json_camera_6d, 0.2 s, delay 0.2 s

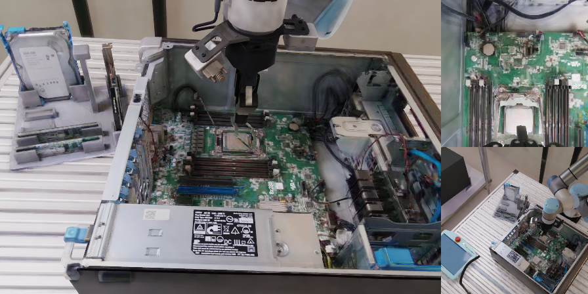R 36 -52 585, -6 69 72, 0 72 -69, 0. Camera 472, 7 -69 -72
{"arm": {"position": [0.036, -0.052, 0.585], "rotation": [0.998, 0.047, 0.044, -0.003, 0.721, -0.693], "gripper": 0.000}}

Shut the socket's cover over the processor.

{"arm": {"position": [0.020, -0.039, 0.600], "rotation": [0.998, 0.046, 0.043, -0.004, 0.723, -0.691], "gripper": 0.000}}
